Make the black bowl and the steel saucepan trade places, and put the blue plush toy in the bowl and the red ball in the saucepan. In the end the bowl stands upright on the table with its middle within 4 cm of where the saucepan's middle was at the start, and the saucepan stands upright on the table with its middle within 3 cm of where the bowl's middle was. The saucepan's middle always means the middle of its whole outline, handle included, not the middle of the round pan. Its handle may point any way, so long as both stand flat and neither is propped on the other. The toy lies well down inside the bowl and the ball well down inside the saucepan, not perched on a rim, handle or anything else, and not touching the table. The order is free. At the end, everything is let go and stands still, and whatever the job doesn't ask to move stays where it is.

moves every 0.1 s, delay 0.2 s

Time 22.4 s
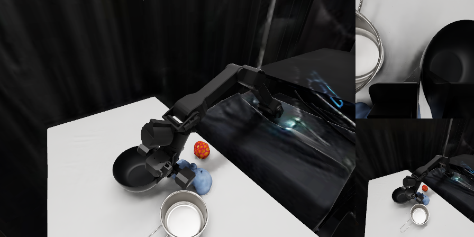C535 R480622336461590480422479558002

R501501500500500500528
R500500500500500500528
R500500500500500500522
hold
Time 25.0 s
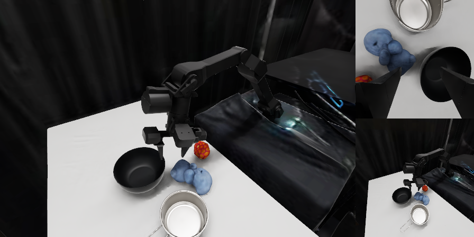C535 R494603348489596475415478452077

R513497514499467501507
R514502514498468501500
R510507509498476501500
R506510503498484501500
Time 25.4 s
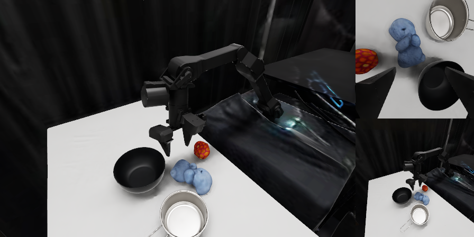C535 R498602353500596471442476422085

R503507500499493500500
R501502500
hold
hold
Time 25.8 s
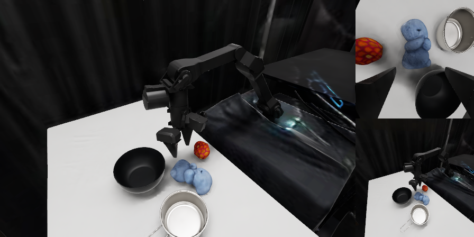C535 R500605354504595470454475415085

hold
R502510496
R504519494
R505533489
R504540487
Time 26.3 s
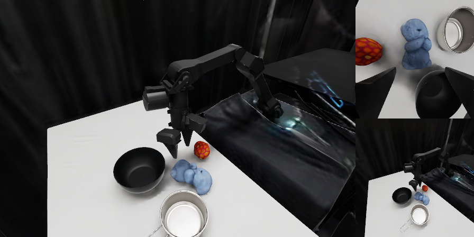C535 R501609353504595470453475415085

R503536488
R501528492
R500518493
R500516495
